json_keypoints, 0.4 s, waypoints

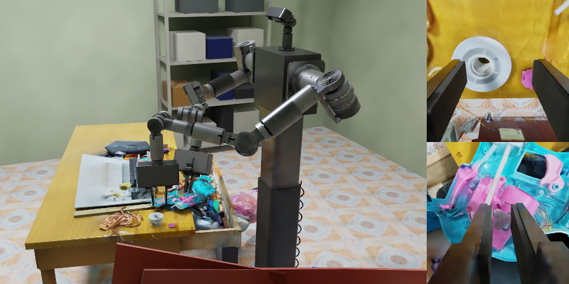R 496 149 70, 30 36 -89, 76 -65 -1, 11. L 632 238 85, -1 0 -100, -98 19 1, 40. Camera 935 1682 855, -32 -88 -34, -94 34 0
{"right": {"points": [460.6, 106.4, 175.8, 484.8, 159.1, 69.6, 508.0, 139.2, 69.4]}, "left": {"points": [632.9, 238.0, 204.8, 602.9, 243.5, 85.0, 661.4, 231.9, 84.6]}}

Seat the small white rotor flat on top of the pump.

{"right": {"points": [460.0, 108.1, 173.9, 485.7, 159.6, 67.8, 506.7, 141.6, 67.7]}, "left": {"points": [633.9, 238.4, 206.4, 604.5, 244.7, 86.4, 663.5, 233.1, 86.5]}}
